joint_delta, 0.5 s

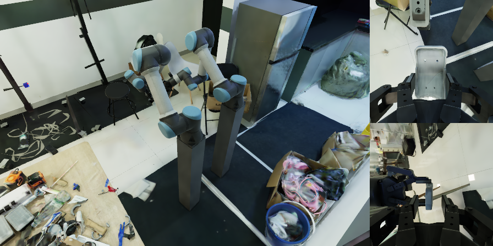R joints -185 -41 124 -207 -38 41, 560 34 203, 41 76 -50, -24 -44 -86, 38. L joints -194 -48 98 -132 -119 106, 592 121 166, -23 -44 -86, -88 47 0, 46. Camera -627 962 1265, 50 -51 -70, -72 -69 0

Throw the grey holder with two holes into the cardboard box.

R538553431474484547499 L500500500500500500460
